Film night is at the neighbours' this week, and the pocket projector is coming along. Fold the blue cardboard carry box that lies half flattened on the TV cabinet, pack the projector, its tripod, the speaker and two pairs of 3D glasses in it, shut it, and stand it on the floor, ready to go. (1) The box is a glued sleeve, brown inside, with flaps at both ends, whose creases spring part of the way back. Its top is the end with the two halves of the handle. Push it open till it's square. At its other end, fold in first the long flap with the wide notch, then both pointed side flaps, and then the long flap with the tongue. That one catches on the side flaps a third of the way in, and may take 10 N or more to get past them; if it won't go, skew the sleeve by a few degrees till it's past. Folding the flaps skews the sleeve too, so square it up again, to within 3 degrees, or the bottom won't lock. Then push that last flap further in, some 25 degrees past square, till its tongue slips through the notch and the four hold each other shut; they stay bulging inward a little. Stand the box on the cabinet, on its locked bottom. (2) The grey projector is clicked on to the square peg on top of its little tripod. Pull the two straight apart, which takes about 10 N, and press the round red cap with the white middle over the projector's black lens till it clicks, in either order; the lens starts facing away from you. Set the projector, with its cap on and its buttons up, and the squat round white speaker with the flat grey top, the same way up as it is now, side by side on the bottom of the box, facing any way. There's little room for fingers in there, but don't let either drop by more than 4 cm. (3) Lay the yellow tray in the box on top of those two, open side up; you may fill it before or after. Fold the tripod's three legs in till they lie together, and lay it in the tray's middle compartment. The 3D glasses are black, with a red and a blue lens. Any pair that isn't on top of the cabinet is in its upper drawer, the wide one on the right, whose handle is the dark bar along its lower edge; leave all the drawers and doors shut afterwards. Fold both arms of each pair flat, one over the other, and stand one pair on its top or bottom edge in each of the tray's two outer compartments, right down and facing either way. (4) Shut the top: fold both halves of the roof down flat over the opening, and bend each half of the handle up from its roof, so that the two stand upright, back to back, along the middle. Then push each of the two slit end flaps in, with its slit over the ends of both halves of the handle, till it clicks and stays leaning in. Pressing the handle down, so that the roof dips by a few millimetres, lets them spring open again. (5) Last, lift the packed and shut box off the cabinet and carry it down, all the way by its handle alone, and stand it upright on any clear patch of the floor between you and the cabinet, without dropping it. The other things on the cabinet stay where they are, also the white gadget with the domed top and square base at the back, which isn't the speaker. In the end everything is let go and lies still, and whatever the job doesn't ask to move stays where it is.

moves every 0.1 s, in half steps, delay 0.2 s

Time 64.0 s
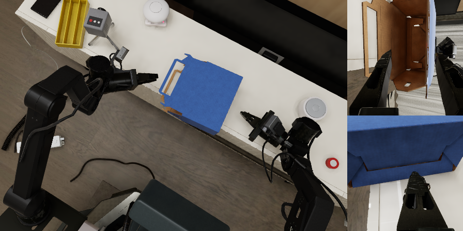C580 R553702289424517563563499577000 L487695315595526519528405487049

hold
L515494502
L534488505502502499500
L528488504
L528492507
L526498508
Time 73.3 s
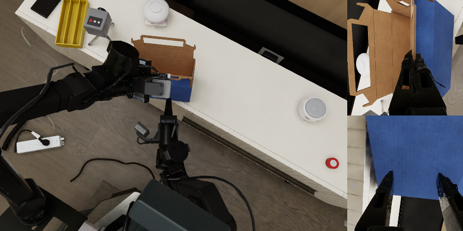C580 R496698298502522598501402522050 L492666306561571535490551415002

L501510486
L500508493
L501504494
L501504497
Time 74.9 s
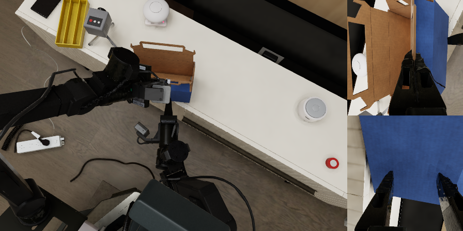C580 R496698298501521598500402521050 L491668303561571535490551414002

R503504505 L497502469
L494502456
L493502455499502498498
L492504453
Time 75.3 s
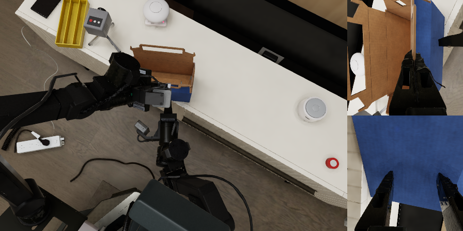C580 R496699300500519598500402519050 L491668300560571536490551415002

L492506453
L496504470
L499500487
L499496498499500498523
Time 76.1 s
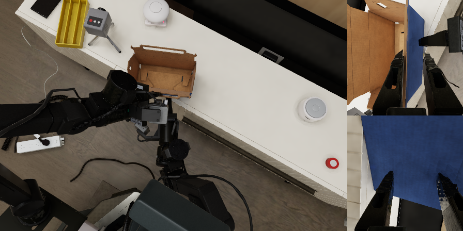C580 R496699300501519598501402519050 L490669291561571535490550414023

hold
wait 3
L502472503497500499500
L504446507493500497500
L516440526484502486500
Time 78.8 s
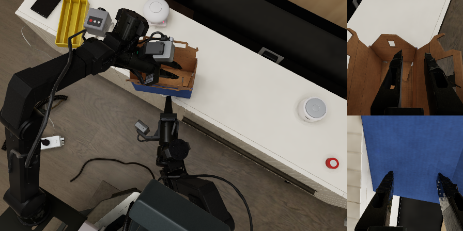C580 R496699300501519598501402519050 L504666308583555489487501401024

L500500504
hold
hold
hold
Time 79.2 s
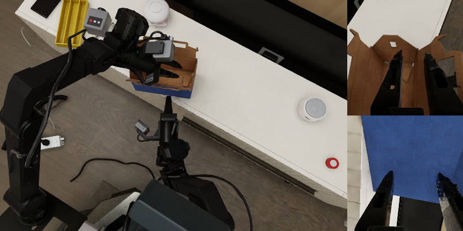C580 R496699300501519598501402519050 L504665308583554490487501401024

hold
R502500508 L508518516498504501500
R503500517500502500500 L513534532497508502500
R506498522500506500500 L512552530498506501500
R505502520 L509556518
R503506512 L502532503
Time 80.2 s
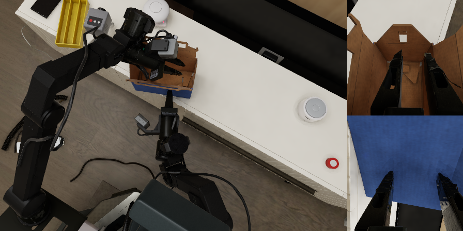C580 R497697304503518598501402518050 L507675313583554487484500401024

L499514498499500498540
L501504502501500497540
L499504503499500498540
L500502504499500498540
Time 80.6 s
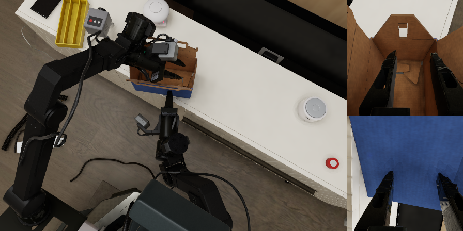C580 R497698304503518598501402518050 L507680314583553486484500401037

L501502506500500500532
L500502507500500500516
L500502504
L500504504
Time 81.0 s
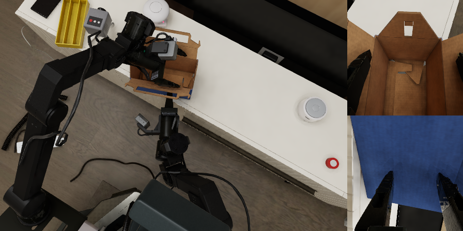C580 R497698304503519598501402519050 L507680315584552487484500401098

L501504506499502498500
L500504507
L499510506501500497500
L500514504
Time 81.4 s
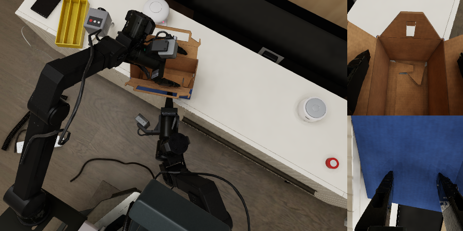C580 R497698304503519598501402519050 L507680316585552486484500401100

L499514503
L500512500
L499508498
L499506498
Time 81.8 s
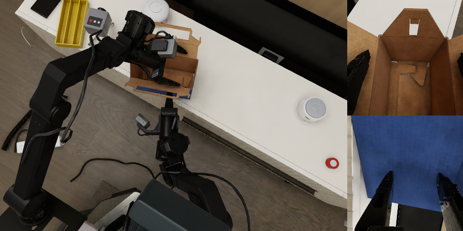C580 R497698304503519598501402519050 L507682316585550486483501401100

L497506499
L497504499
L497504499
L497504499
L499504498
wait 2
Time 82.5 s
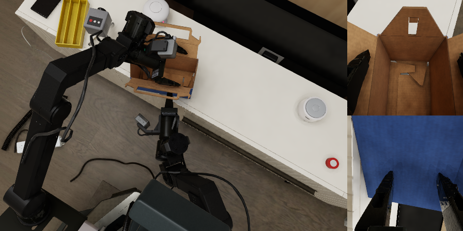C580 R497698304503519598501402519050 L507682316585550486483501401100

hold
R504498469493500500500 L496476498
R510498440484500501500 L492448495501498502500
R509492450486500499500 L493450497
R518472456491502505500 L502428499504496500500
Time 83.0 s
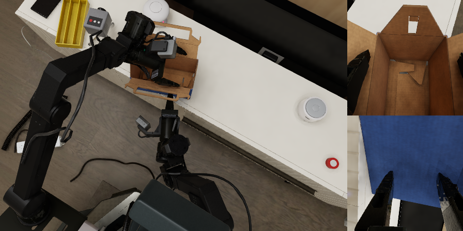C580 R497699302504520598501402520050 L507682316585551486484499401100

R533472451492506510500 L503420493505492504500
R530480458493504507500 L505430492504494502500
R546482476497508514500 L516422481506490501500
R567484487500516523500 L519428474503480505500
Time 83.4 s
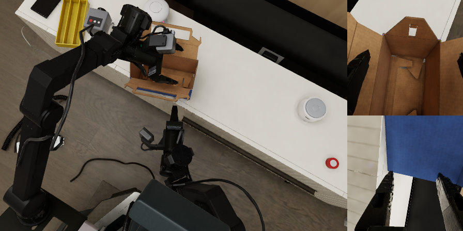C580 R501701291504532595504405532050 L505673316582556490489498401100

R569486490500518519500 L521436466500484504500
R575488496500518519540 L521444461502484503500
R578488497501520525540 L522460459501478506500
R567488499503516520538 L521472454499484506500
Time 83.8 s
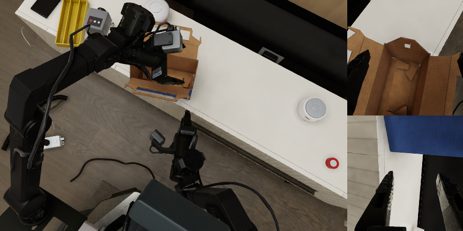C580 R510700287507534594518407532050 L507663313580560500501499400100

R572490498502516518519 L523476450498486504500
R575492496502518522508 L525480452499480506500
R569492498502516518500 L523482453499484503500
R572490498503518520500 L522482451499484503500
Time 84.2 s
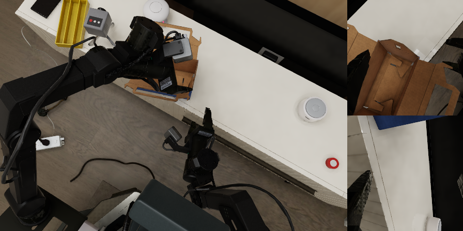C580 R523700287513535593539412528100 L510660306573567514520499402100

R575492496501520525500 L522484451499478506500
R566492497500516519500 L525482452498484504500
R573490497502516518500 L526482451497486502500
R576490498502518522500 L525486452497480507500
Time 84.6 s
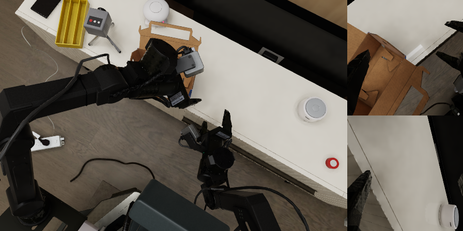C580 R536700286518537591555419522101 L513660298566571525535500406100

R568492496502516518500 L524486455498484504500
R571490497502518518500 L519488470
R575492496500520523500 L510488489
R566492497500516519500 L506486499
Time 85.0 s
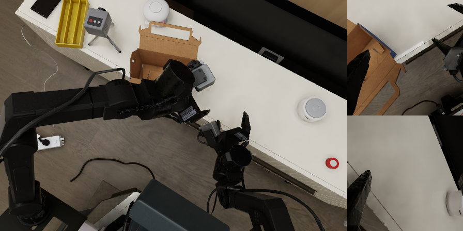C580 R548700285522540589568428515101 L516659291559575531547501412100

R573486497502518518500 L504488500
R576486498505520523500 L503490498
R567488499504516518500 L503490498
R573488497502516518500 L503492498
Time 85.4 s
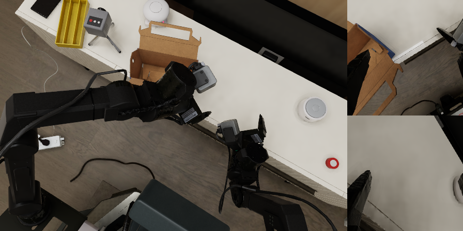C580 R558701284525544586579439508101 L516658291559575531547501412100

R578490497502518522500 L504492500
R570488499502518518500 L502496499
R574486499503518517500
R575490496502518522500
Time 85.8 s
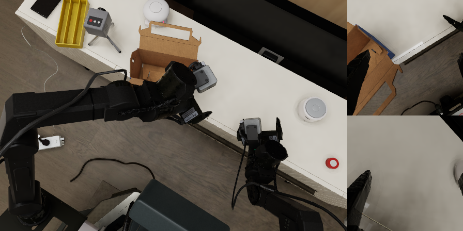C580 R570702283527548583588453499101 L517658291559574532547500412100

R568490496502516518500
R575488496502518518500
R576490498503520524500
R566490497502516518500
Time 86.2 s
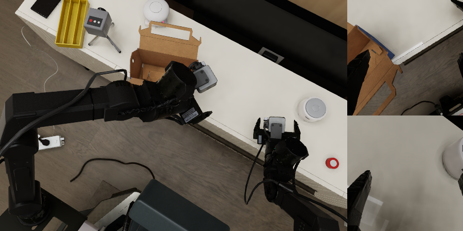C580 R584701282530552580594467487101 L517658290559574532547500412100

R571490497501518516500
R566492497503516520500
R564492498502514518500
R545496496501510509500
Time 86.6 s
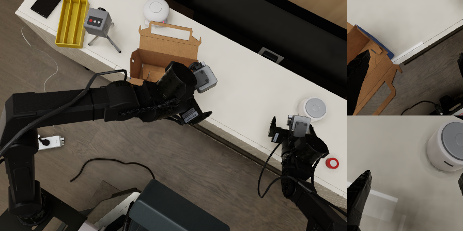C580 R596701282530556577595482476101 L517658290559574531547500412100

R534500498500508507500
R528502499499508510500
R528502499499508510500
R529500498500506507500
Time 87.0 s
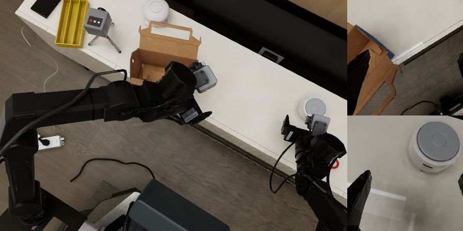C580 R604700281531558575595491469101 L517658290559574531547500412100

R522500498501504506500
R520502497500504504500
R517502497500504504500
R516502499499504506500
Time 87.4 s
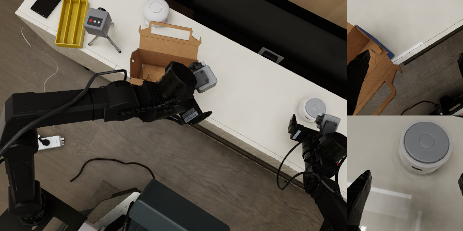C580 R608700281530559574594495465101 L517658290559574531547500412100

R516500499499504506500
R512500500
R504500500
hold
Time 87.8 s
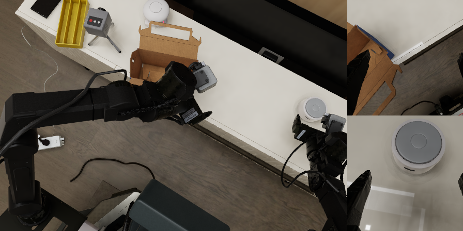C580 R611700281530561573593499463101 L517658290559574531547500412100

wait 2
R510518520503500501500
R518532536
R515534528
R512540523
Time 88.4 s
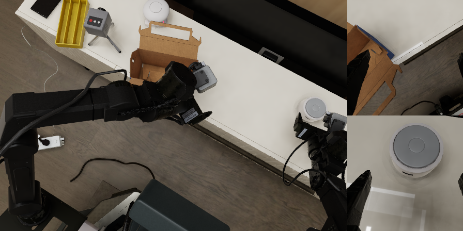C580 R613700283531560574593499462101 L517658290559574531547500412100

R513534525
R513530529
R508522516
R505522511
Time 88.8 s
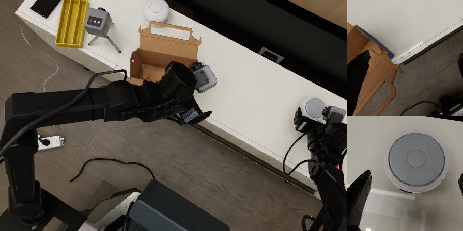C580 R616706289530560574593499462101 L517658290559574531547500412100

R506518513
R507514515
R506514513
R504516510
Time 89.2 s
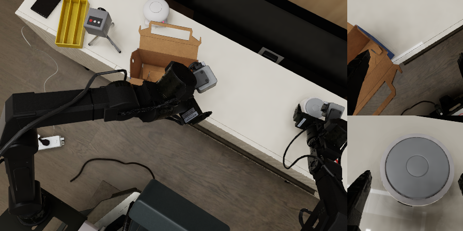C580 R617709291530560574593499462101 L517658290559574531547500412100

R505516511
R503514512
R502510508
R499506503
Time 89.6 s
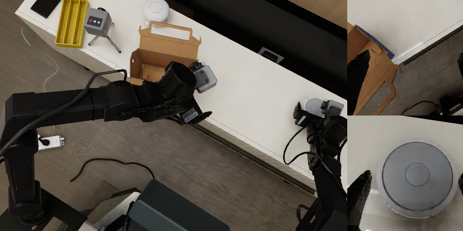C580 R618710293530560574593499462101 L517658290559574531547500412100

R497504499
hold
hold
hold
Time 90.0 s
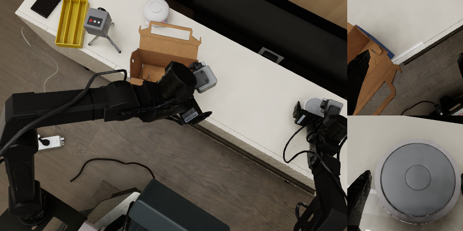C580 R618712294530560574593499462101 L517658290559574531547500412100

hold
R500498500500502500466
R501500502500502500466
R501500502500500500478
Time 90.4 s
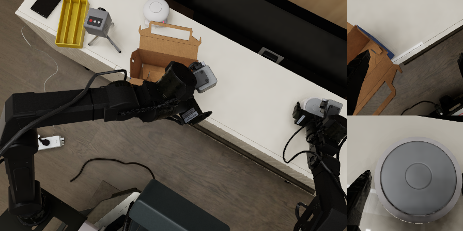C580 R618712294530561574593500462101 L517658290559574531547500412100

R501498502502500499487
R500498500502500499487
R501498502502500499487
R491476496
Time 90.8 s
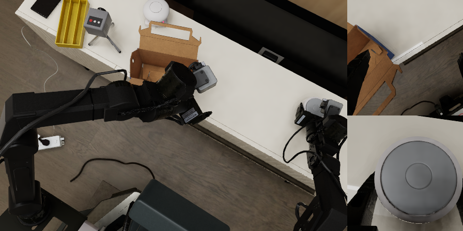C580 R618712294531560573592500462081 L517658290559574531547500412100

R480454494
R454444498500496500490
R435438505504492500490
R445444510508492498490
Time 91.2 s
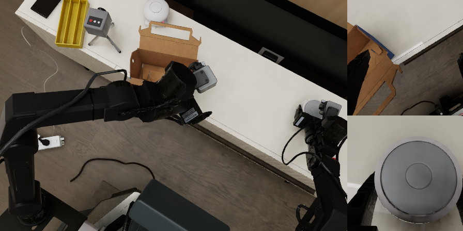C580 R616712292530563571592499462081 L517658290559574531547500412100

R442458510508492498490
R434472508506492499490
R426480506503490498490
R415480507504488500490
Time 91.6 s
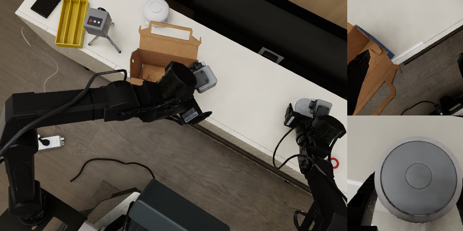C580 R606706292527562574594500465081 L517658290559574531547500412100

R418478508506488499490
R423476508506488499490
R423476508506488499490
R420478507506490499490
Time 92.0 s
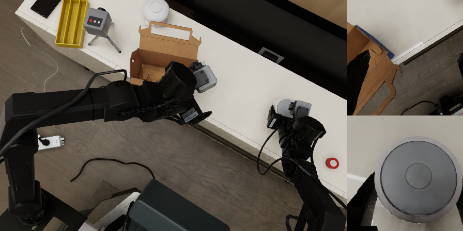C580 R590707292522563575596500472081 L517658290559574531547500412100

R420480507504490500490
R418480508504488500490
R418480508506488501490
R420480507507488500490
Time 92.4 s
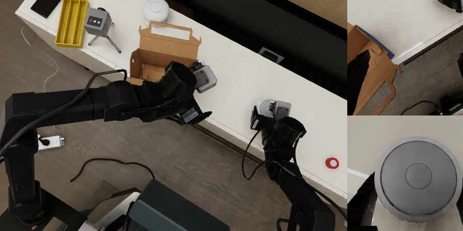C580 R576707292517563576598499479081 L517658290559574531547500412100

R419482505506488499490
R419484505504490500490
R419484505506490501490
R419486505506488501490
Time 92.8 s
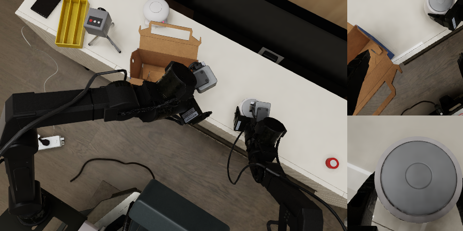C580 R561707292512562577599499486081 L517658290559574531547500412100

R422494503503488501490
R429498503503492501490
R447498505503494501490
R461506505
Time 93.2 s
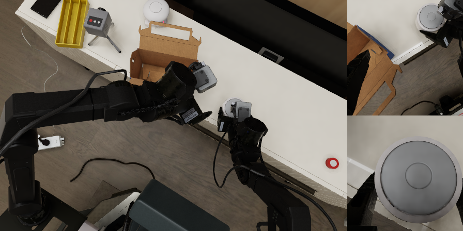C580 R549706292507562578600499491081 L517658290559574531547500412100

R474510504
R480512505
R482512504
R486506504
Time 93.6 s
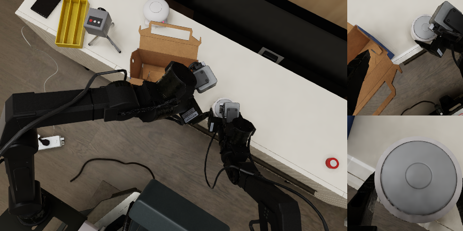C580 R541708292505562578600499494081 L517658290559574531547500412100

R491504505
R494504506
R494506506
R496506505
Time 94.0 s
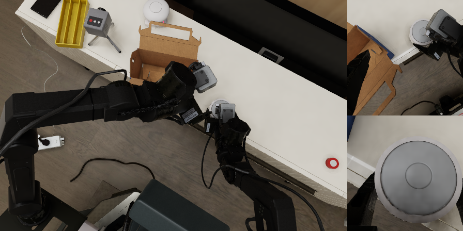C580 R539711292505562578600499494081 L517658290559574531547500412100

R496504505
R498502504
hold
hold
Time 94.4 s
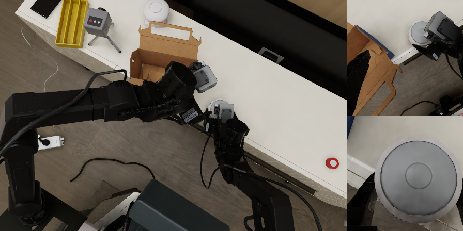C580 R539712293505561579600499494081 L517658290559574531547500412100

hold
hold
hold
hold
hold
